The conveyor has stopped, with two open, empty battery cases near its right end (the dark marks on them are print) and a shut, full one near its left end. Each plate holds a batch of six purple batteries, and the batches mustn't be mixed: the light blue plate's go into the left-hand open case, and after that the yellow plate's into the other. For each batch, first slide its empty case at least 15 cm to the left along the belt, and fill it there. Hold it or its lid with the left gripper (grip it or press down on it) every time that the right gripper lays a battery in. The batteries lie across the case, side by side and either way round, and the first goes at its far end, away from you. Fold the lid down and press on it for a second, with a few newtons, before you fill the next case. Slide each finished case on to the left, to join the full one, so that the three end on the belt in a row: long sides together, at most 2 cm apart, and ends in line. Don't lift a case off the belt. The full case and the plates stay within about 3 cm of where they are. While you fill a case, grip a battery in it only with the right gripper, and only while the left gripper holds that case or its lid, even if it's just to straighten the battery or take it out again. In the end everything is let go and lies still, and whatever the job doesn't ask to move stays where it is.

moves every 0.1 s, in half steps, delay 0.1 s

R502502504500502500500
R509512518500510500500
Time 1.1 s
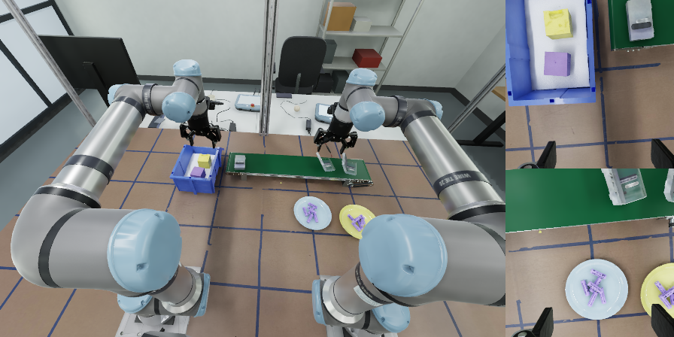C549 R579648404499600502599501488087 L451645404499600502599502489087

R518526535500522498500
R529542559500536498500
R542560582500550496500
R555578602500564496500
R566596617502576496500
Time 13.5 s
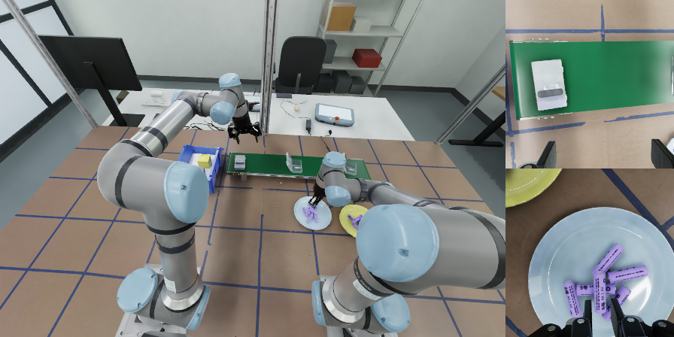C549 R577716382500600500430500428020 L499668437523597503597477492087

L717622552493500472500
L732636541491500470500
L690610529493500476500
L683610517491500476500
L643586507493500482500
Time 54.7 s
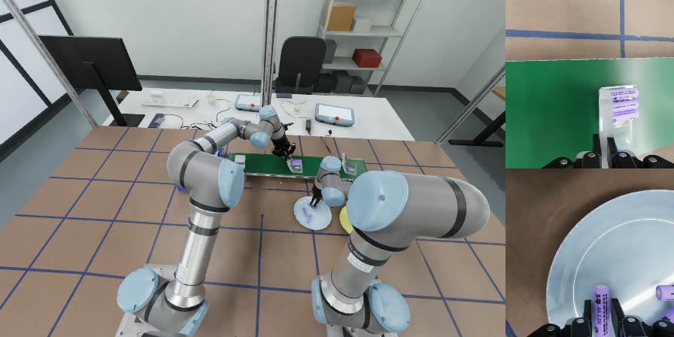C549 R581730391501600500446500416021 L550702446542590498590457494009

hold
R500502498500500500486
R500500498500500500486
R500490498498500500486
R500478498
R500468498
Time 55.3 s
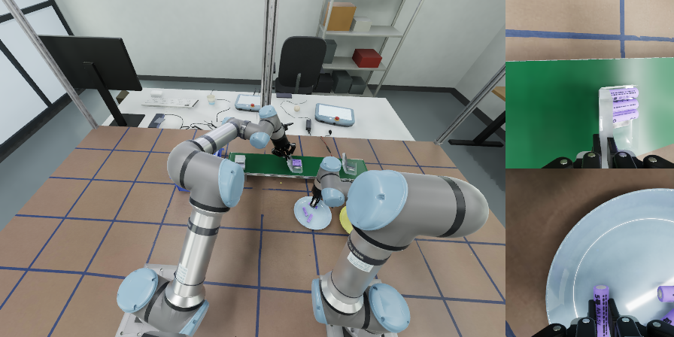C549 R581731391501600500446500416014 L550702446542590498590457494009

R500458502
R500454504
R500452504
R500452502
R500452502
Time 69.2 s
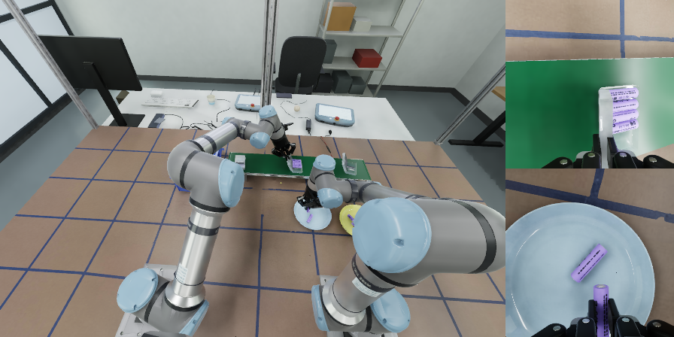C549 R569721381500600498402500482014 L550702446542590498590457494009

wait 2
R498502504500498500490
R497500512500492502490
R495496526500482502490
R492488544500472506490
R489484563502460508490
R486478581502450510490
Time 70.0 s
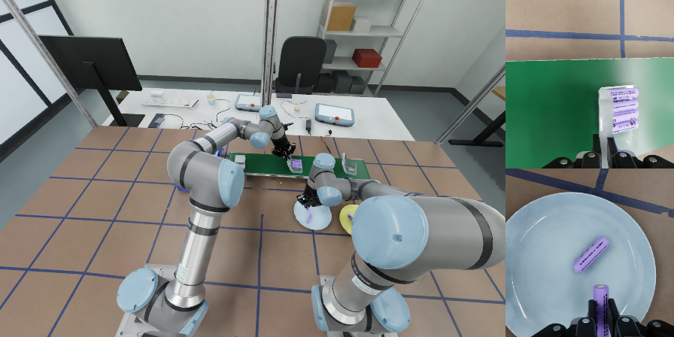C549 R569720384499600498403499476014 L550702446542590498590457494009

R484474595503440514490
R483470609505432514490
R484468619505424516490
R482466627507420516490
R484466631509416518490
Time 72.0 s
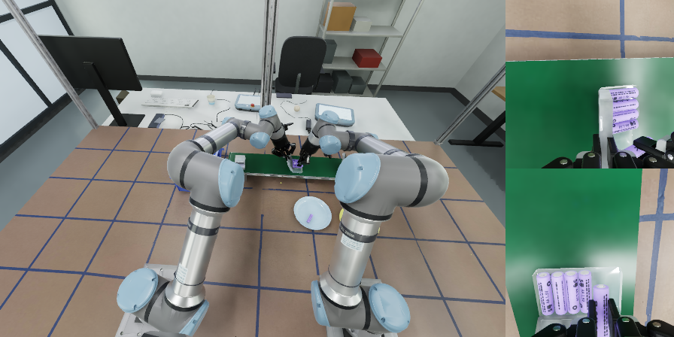C549 R563705439476597501493500400014 L550702446542590498590457494009

hold
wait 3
R498510498
R500518498
R500522498
R500524498
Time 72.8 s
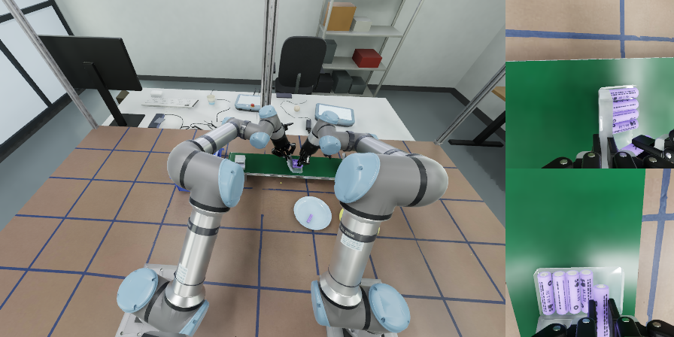C549 R563706439476597502494500400014 L550702446542590498590457494009

R500524498
R500520500
R500518500
R500514500
R500512500
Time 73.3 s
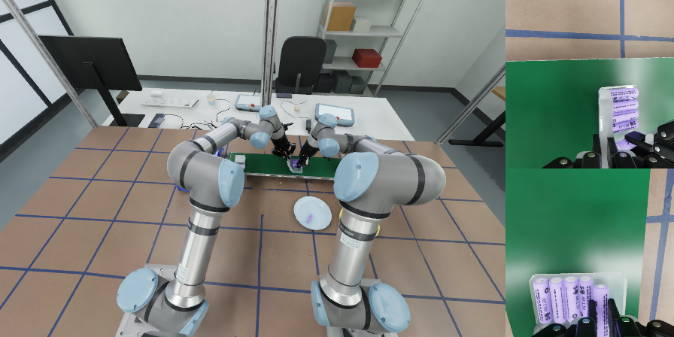C549 R563709439476597502494500400014 L550702446542590498590457494009

R500508498498500500514
R500504498498500500507
R500502498498500500507
R500498498500500500507
R500488500
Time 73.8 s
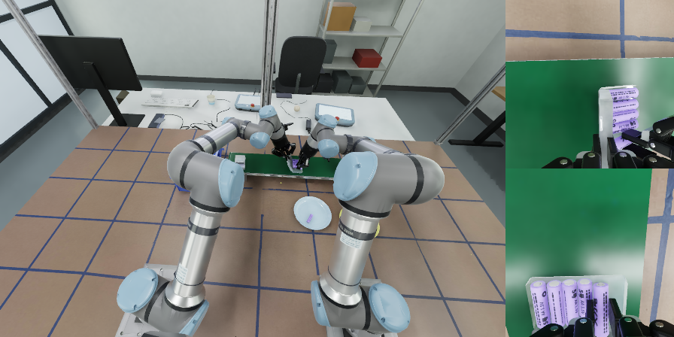C549 R563711439476597501494500400020 L550702446542590498590457494009

R500476500
R500466500
R502458502
R502464502
R502474502
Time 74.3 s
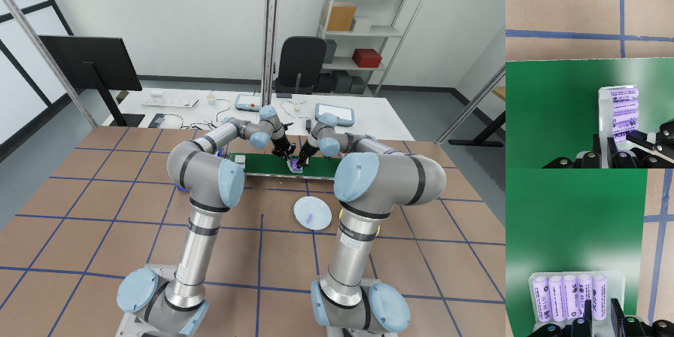C549 R563708439476597501494500400020 L550702446542590498590457494009

R502482500
R500488500
R500492500
hold
hold
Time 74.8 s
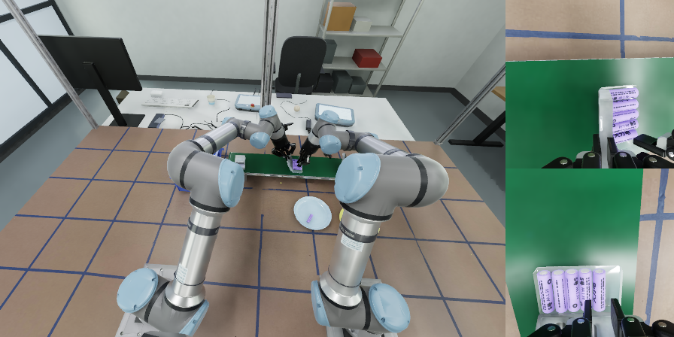C549 R563705439476597502494500400020 L550702446542590498590457494009

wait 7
R500504498
R502504494500496500500
R503506480502490498500
R508508456504478494500
R513510427508464492500
R517512399509450488500
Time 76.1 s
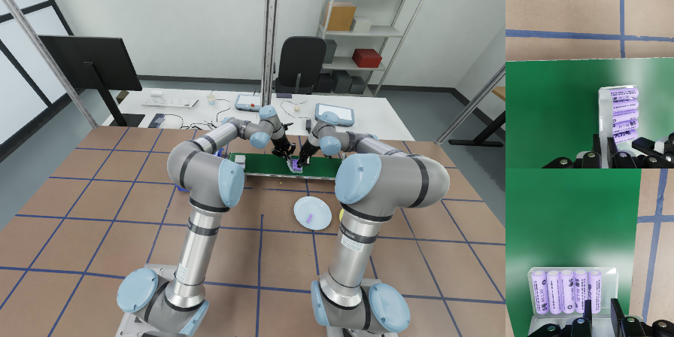C549 R563706437476597501496500400020 L550702446542590498590457494009

R522516369511436483500
R525522345513426481500
R528528325513418479500
R531532310513412479500
R533538302511410477500
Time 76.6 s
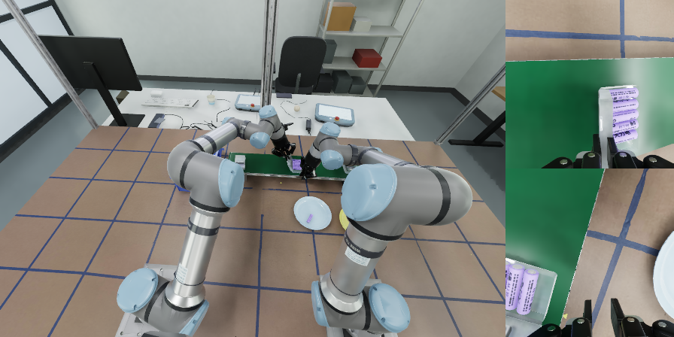C549 R567709417484599500530505405020 L550702446542590498590457494009

R533540302509410478500
R533542306507414480500
R530542318505420482500
R528538338503430484500
R524534367501442486500
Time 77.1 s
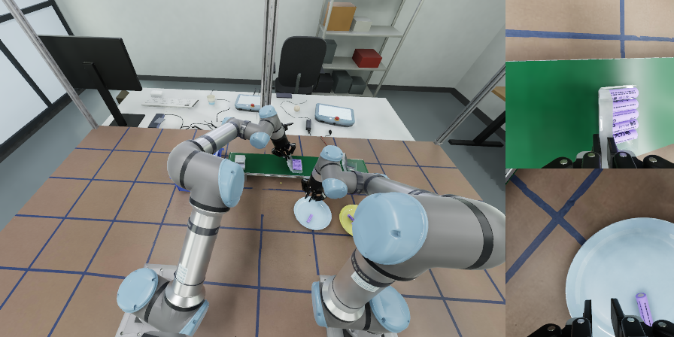C549 R571715388494600500569504428020 L550702446542590498590457494009

R517524401501456488500
R511516437502472492500
R506508464502482496500
R503502482500490498500
R504500492
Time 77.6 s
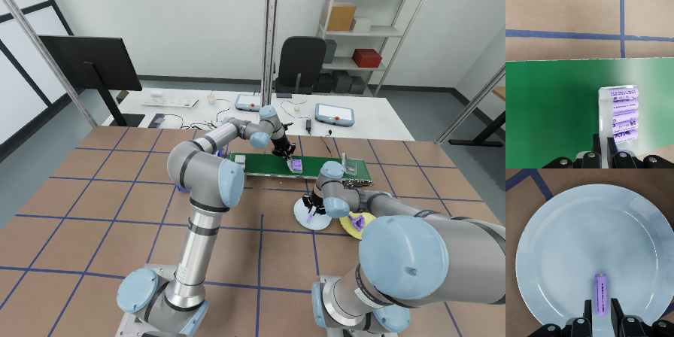C549 R573719374500600500583500445020 L550702446542590498590457494009

R502498496
hold
hold
hold
hold
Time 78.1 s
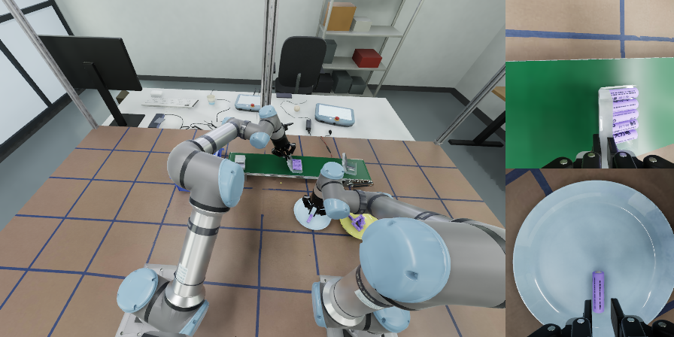C549 R574719373500600500584500446020 L550702446542590498590457494009

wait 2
R500512502502502498500
R500522502504502498500
R500534504506502498500
R498542502506502498500
R500546502
R500548500
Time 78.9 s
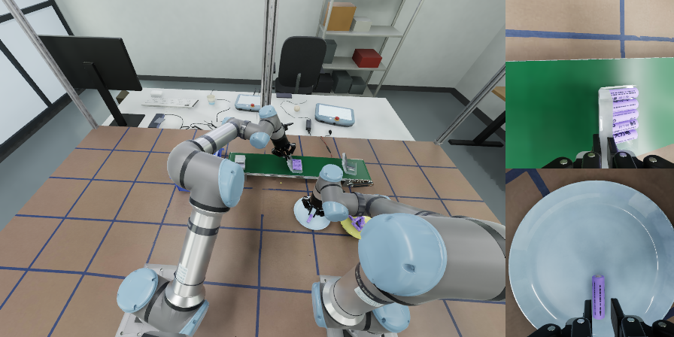C549 R574722373501600502584500445020 L550702446542590498590457494009

R500538500
R500534500
R498532500
R498528500
R498526500
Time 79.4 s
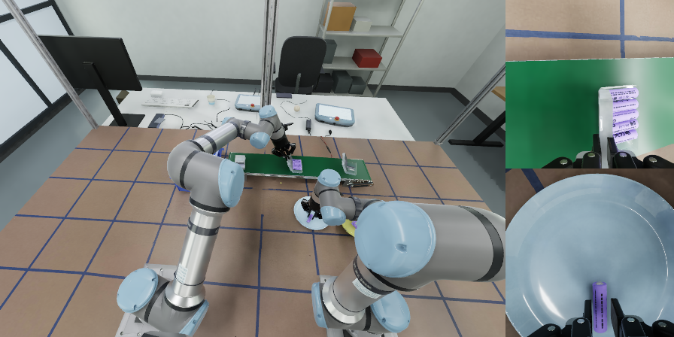C549 R574728373501600503584500445020 L550702446542590498590457494009

R498522500
R500518500
R500514498500498498479
R500510498500498498479
R500506498500498500479
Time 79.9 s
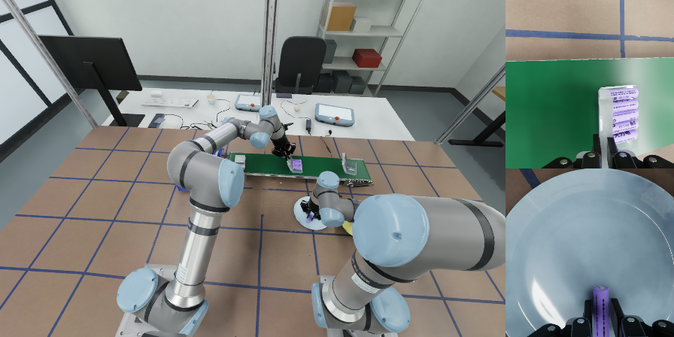C549 R574730374502600503584500445020 L550702446542590498590457494009

hold
R498502500500500500486
R498500498500500500486
R498488498500500500486
R498478498
R498466498
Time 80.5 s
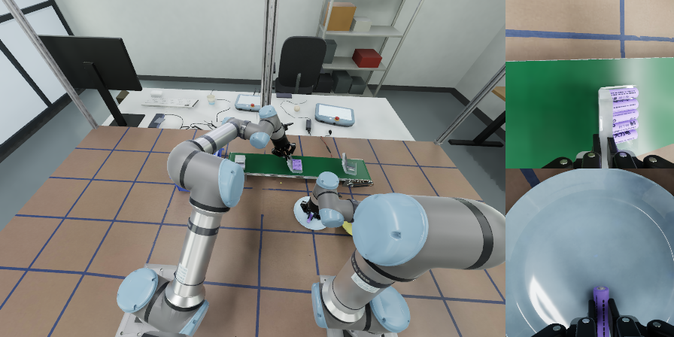C549 R574731373502600503584500446014 L550702446542590498590457494009

R498458500
R498454502
R498452502
R500462502
R500474502
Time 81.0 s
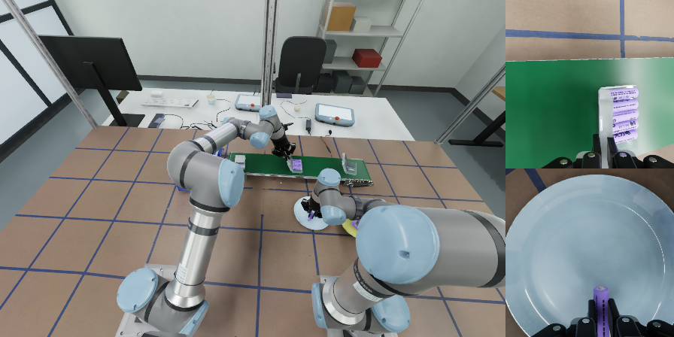C549 R574725373502600503584500446014 L550702446542590498590457494009

R500484502
R500490502
R500494502
R500496502
hold
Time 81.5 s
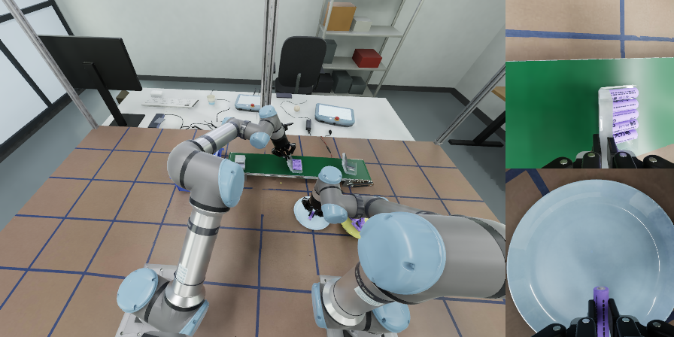C549 R574723373502600503584500446014 L550702446542590498590457494009

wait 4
R498500504500504502490
R495494522500512504490
R490488549498522506490
R484480579498536510490
R477470609497550514490
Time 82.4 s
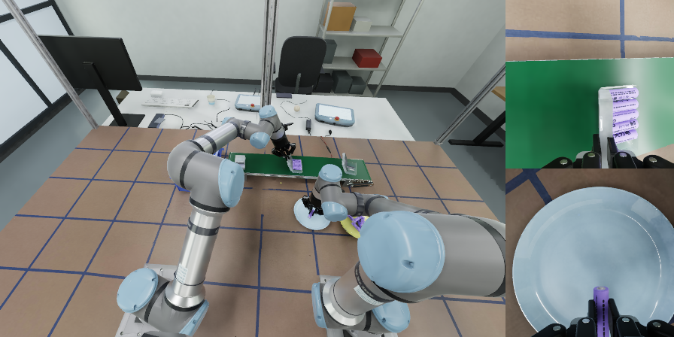C549 R574721376501600503582501442014 L550702446542590498590457494009

R472462637497564518490
R469456660495574522490
R468454674493582524490
R466452682491588524490
R467452686487590525490
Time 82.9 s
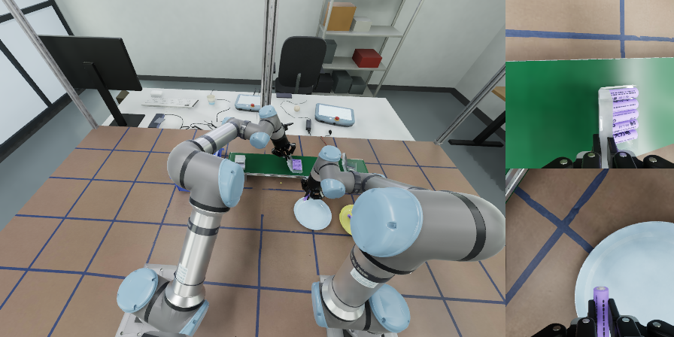C549 R570716394494600502562506422014 L550702446542590498590457494009

R468454682485588525490
R470456672485586523490
R473462655485578523490
R476466635485570519490
R481474609487558517490
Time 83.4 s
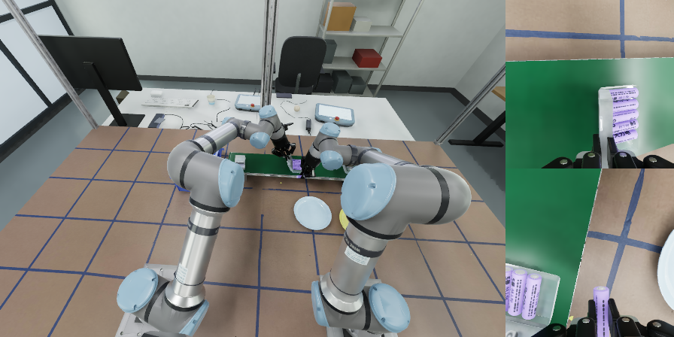C549 R566708423482598502516505401014 L550702446542590498590457494009

R486482581491542512490
R490490551492528508490
R493496528496516504490
R495498514498508502490
R496500506
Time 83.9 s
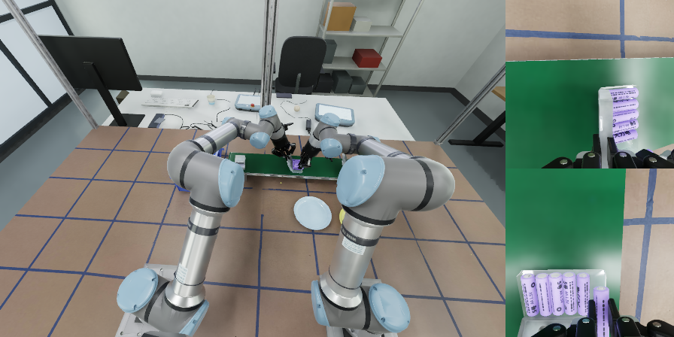C549 R564705435476597502495500400014 L550702446542590498590457494009

R496502502
hold
hold
hold
hold
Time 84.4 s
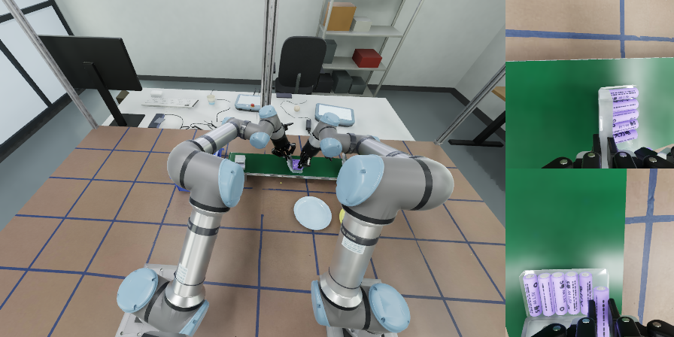C549 R564706435476597502494500400014 L550702446542590498590457494009

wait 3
R502510500
R502520500
R502526500
R500528500
R500524500
R500520500
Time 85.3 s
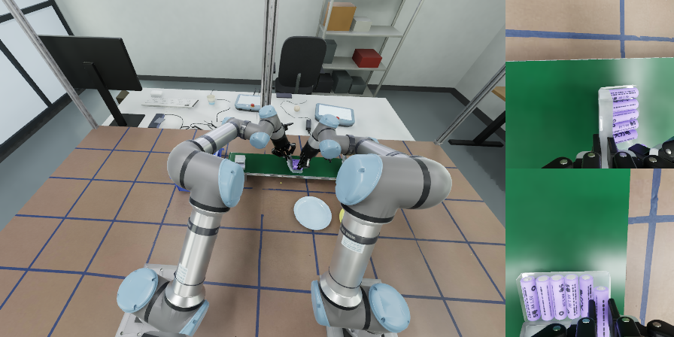C549 R563708435476597502494500400014 L550702446542590498590457494009

R500516498
R500512498
R500508498498500500514
R502504498498500500507
R502502498500500500507
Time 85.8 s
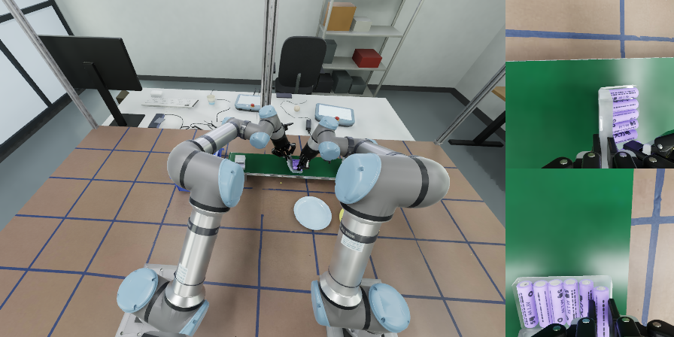C549 R563710435476597502494500400014 L550702446542590498590457494009

R502500498500500500507
R502486500
R502476500
R500464500
R500454502
